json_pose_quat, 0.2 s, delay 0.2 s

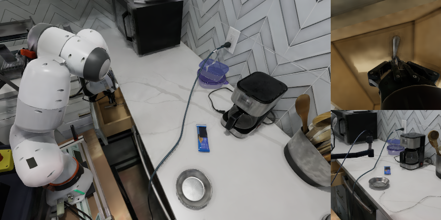R 329 406 -170, 6 -3 -100, 35 94 -1, 8. Camera 229 -419 651, 35 55 -76, 84 -54 0
{"arm": {"position": [0.329, 0.406, -0.170], "rotation": [0.033, 0.176, 0.984, -0.009], "gripper": 0.008}}

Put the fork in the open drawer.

{"arm": {"position": [0.328, 0.404, -0.168], "rotation": [0.034, 0.177, 0.984, -0.010], "gripper": 0.000}}
